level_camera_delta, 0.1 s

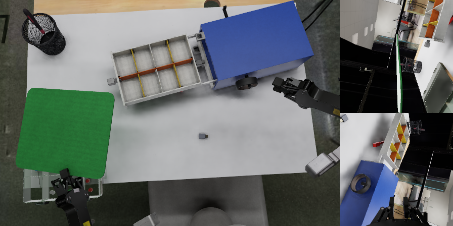R 237 613 166, -77 42 47, -36 -91 22, 17. L -223 650 -19, -35 7 93, 24 97 2, 2. Camera 816, 0 98 17, 100 0 0

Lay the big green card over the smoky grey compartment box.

R500500500500500500501 L480530447497485516498
